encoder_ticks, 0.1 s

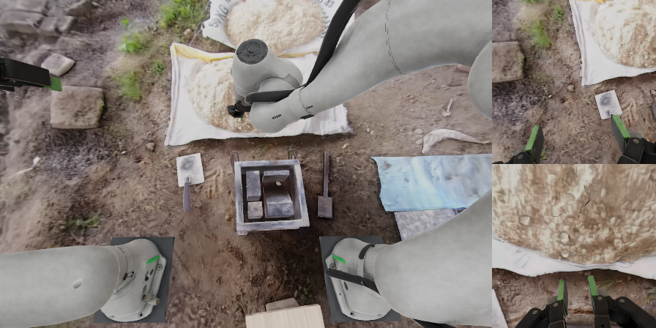R joints -3 33 37 -118 -45 148 56, 516 -1 158, 18 4 -98, 20 -98 0, 31. L joints 5 -63 6 -160 1 127 11, 353 411 500, 50 -1 -87, 1 -100 1, 87. Camera 70 3 806, 36 -1 -93, -1 -100 0
2016,2424,2473,709,1531,3733,2691,31,2110,1336,2120,232,2054,3493,2168,87

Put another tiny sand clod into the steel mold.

2074,2532,2425,830,1487,3723,2689,31,2110,1336,2120,232,2054,3493,2168,87
